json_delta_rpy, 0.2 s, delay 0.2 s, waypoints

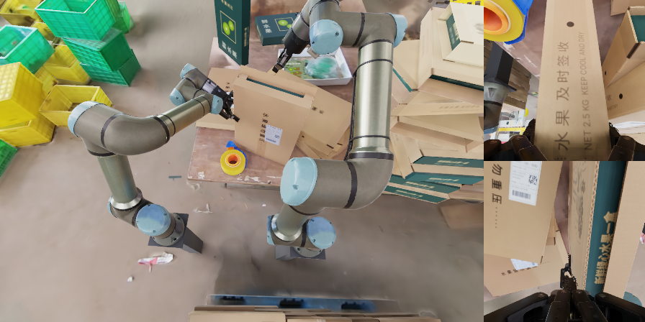R 535 -113 801, 12 35 -93, -94 34 0, 1. L 522 19 544, -29 -82 -50, 94 -34 0, 74. Camera -170 -31 1363, 47 3 -88, 7 -100 0

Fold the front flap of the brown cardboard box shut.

{"right": {"position": {"x": -6.7, "y": 2.2, "z": -19.0}, "rotation": {"roll": 0.0, "pitch": -0.2, "yaw": 0.1}, "grip": 0.00}, "left": {"position": {"x": -0.8, "y": 0.4, "z": -0.2}, "rotation": {"roll": 0.0, "pitch": 0.1, "yaw": 0.0}, "grip": 0.39}}
